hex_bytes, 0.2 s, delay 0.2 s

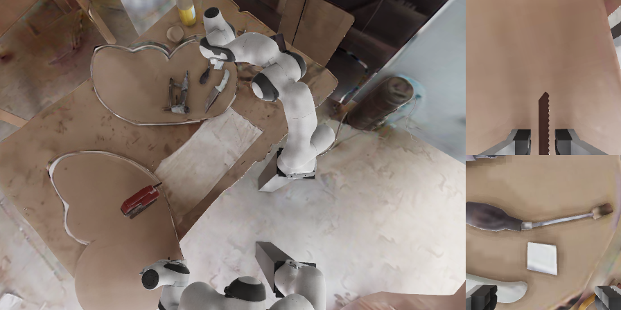R -85 1109 879, 4 100 4, 15 -5 99, 78. L -319 1237 -247, -3 100 -3, 99 3 14, 19. Camera 1289, 0 97 25, 100 0 0

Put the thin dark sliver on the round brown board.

80080080080080080000D87886F722800800800C12
